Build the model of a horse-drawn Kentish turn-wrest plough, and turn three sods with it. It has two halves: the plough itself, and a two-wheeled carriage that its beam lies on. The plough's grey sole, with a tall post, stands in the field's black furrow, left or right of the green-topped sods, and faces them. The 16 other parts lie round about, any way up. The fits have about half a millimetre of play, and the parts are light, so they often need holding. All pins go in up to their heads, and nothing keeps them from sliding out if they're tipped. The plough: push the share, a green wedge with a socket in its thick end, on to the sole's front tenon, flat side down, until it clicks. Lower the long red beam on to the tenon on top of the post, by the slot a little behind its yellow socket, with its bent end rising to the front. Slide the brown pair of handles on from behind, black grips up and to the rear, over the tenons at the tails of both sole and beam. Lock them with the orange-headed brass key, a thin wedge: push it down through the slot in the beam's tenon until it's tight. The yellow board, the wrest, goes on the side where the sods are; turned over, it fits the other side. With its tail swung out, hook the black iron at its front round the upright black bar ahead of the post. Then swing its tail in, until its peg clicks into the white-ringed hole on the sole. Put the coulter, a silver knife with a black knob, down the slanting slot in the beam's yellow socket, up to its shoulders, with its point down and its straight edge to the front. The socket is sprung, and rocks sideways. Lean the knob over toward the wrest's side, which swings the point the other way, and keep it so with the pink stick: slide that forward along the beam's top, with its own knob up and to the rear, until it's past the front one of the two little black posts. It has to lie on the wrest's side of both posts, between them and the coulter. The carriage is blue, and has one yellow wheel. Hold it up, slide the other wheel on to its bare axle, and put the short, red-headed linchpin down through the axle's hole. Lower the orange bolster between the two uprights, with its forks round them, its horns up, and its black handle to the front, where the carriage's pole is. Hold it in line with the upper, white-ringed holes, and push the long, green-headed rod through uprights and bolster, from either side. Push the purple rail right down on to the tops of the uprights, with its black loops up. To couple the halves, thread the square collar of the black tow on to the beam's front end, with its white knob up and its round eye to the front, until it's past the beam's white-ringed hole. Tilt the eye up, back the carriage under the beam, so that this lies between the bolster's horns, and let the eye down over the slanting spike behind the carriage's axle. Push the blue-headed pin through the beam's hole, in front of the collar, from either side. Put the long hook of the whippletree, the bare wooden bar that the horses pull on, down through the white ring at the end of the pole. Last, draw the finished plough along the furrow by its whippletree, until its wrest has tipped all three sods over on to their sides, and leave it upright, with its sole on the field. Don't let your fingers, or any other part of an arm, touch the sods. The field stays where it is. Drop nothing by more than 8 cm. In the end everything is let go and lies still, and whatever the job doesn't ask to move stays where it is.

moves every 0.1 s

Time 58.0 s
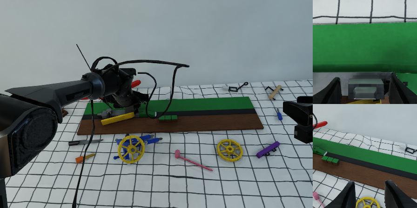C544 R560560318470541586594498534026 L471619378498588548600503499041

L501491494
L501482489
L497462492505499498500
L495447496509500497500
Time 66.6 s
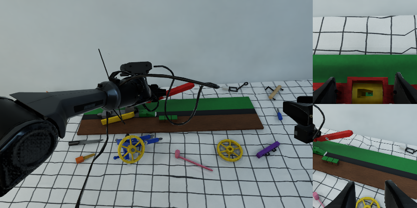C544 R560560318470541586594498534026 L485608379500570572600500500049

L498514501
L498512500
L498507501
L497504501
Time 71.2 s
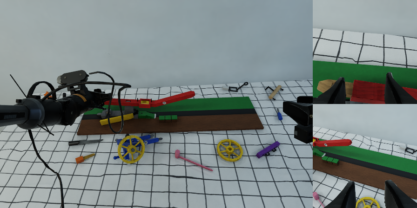C544 R560560318470541586594498534026 L444605376507553584599485502033

L425472503518482512500
L425477498516481514500
L431489495511482515500
L436500493506483515500
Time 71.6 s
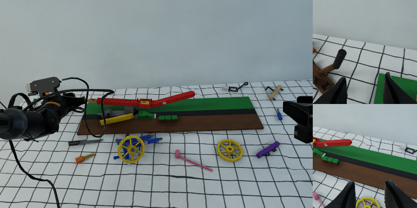C544 R560560318470541586594498534026 L419604374482544588598496522031

L450510493502487513500
L461516493499489511500
L473511496499493509500
L479505499500495508500
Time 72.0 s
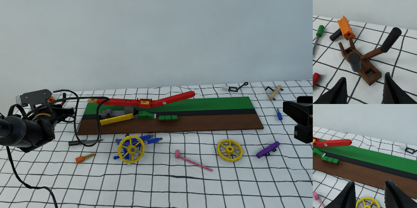C544 R560560318470541586594498534026 L407613369468547583594506533031

L487496503502497506500
L493491505504499504500
L497488507504500504500
L498488507504500504500
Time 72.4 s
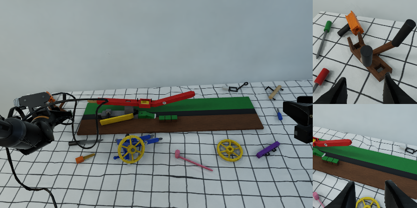C544 R560560318470541586594498534026 L405614368466547581593508535031

L499487508504500503500
L499487508504500503500
L499489507504500503500
L499491506503501502500
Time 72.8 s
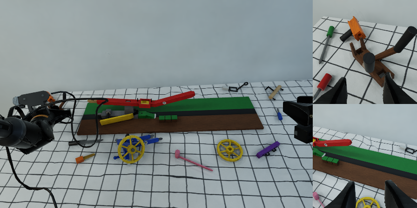C544 R560560318470541586594498534026 L404613369464544582593509535031

L500494504
L501497503
L502499501
hold
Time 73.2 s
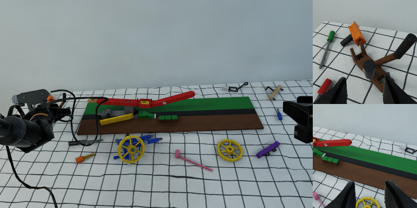C544 R560560318470541586594498534026 L404611370464543583593509535031

hold
hold
L498504508
L495507517
L493510521
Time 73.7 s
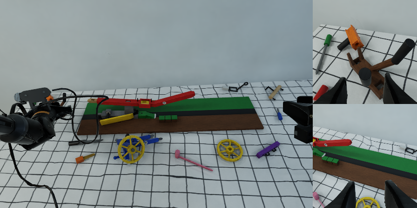C544 R560560318470541586594498534026 L404612374465542584593510534031

L491512520
L493510511
L496506504
L498504500
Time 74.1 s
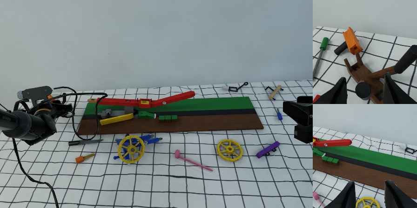C544 R560560318470541586594498534026 L402614377465542583593510534031

L499503500
L499503500
L499503500
L499503499
L499502499
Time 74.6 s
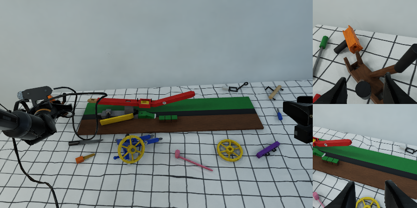C544 R560560318470541586594498534026 L402615378465543583593510534031

L500501500500500499475
L500500500501500500475
L500500500501500500489
hold
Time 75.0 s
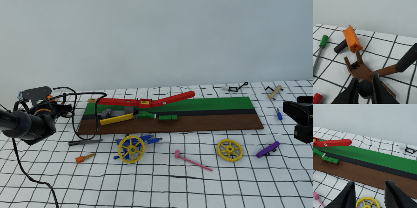C544 R560560318470541586594498534026 L402615378465543583593509534011

L500500500500500500495
L500500500500500500495
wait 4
L500487500
L499474500
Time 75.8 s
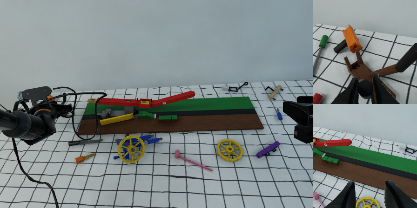C544 R560560318470541586594498534026 L402614377466544583594509534011

L496453499504497492490
L492433499509494485490
L490451498505490473490
L491477496499488463490
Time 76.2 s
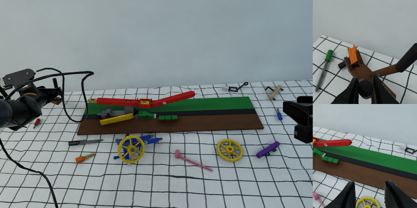C544 R560560318470541586594498534026 L399600378468546583591491540011

L497501494494488457490
L504510492492489454490
L511505492492490453490
L517500493492491453490
